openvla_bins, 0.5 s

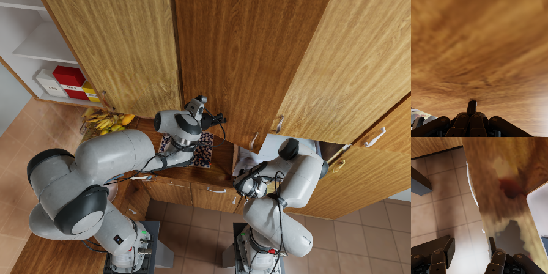R 237 364 1537, -31 42 85, 40 -75 52, 51. L 85 -76 1017, 74 -7 67, 64 -28 -72, 0. Camera 1557, 2 -53 -85

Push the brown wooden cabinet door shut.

128 128 128 128 128 128 142 144 99 146 134 117 116 1
